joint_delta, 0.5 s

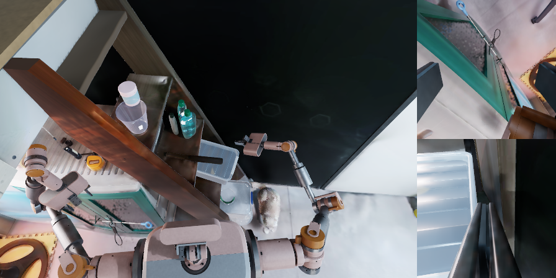R joints 144 -53 -125 -74 94 62 -45, 620 -247 357, 45 75 -47, 85 -52 -1, 0. L joints 3 50 -63 -105 70 -149 -118, 266 481 561, 0 0 -100, -69 72 0, 78. Camera -82 -46 1490, 55 -3 -84, -8 -100 -2

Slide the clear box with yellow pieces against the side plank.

R555389475594411502518500
